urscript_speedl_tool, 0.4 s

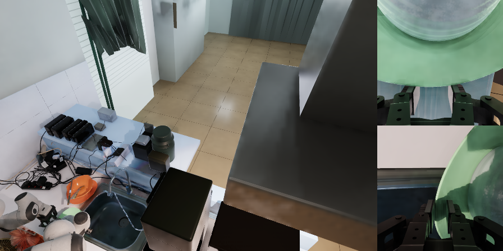R -701 1425 583, -35 92 19, -88 -39 28, 14. L -932 1451 640, 21 98 -4, -18 0 -98, 32. Camera 1512, 0 66 75, 100 0 0

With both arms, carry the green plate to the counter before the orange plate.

speedl(in_tool([0.020, 0.089, 0.042, -0.01, 0.04, -0.10]), a=5) # right
rq_move(255) # right
speedl(in_tool([-0.100, 0.030, -0.021, 0.03, 0.03, -0.10]), a=5) # left
rq_move(158) # left
